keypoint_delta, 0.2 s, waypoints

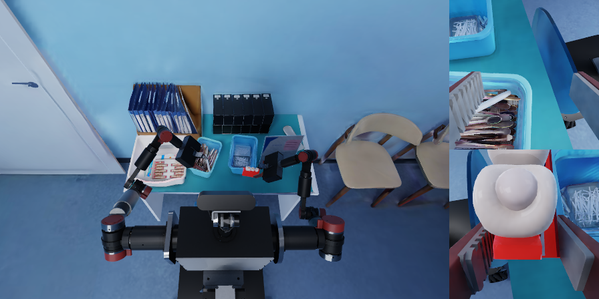R 196 1178 589, -63 77 10, 17 1 98, 38. L -87 1146 625, 63 76 -17, -26 0 -97, 62. Camera 1359, 2 85 53, 100 -2 0

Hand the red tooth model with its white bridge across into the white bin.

R433496499501500510502500497 L500500500501500505499500496
